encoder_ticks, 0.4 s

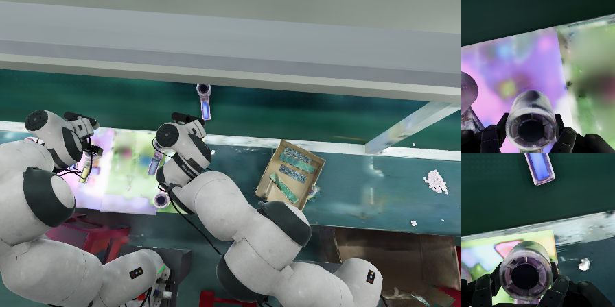R joints 67 43 -20 -100 5 147 57, 484 189 44, 21 -5 -98, -17 -98 1, 60. L joints 31 20 2 -136 -1 156 45, 422 579 46, 0 0 -100, -20 -98 0, 60. Camera 170 4 1181, 25 2 -97, 8 -100 0
2805,2537,1819,906,2105,3717,2701,60,2398,2272,2070,496,2032,3822,2560,60

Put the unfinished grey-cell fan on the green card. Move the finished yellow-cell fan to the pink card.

2802,2536,1824,905,2109,3717,2701,20,2398,2273,2072,497,2036,3818,2561,20
